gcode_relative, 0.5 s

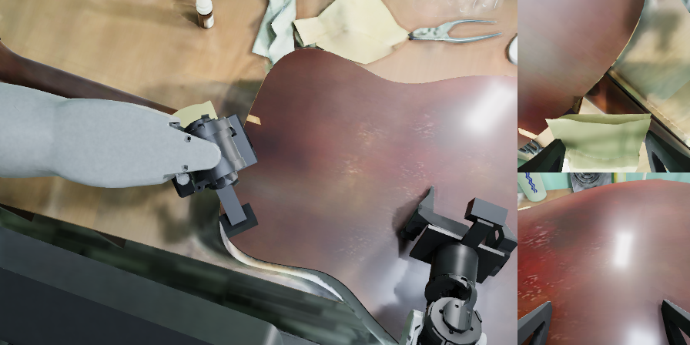R 415 -281 151, 86 1 -52, -2 -100 -6, 89. L 363 68 176, 17 14 -98, -69 72 -1, 65. Camera 166 -73 1199, 19 7 -98, 32 -95 0

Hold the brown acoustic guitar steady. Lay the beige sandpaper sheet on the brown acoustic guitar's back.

T1 G91 G1 X0.0 Y0.0 Z0.2
T2 G91 G1 X25.5 Y-64.6 Z-19.3 A0.4 B0.0 C-2.5 S61.3
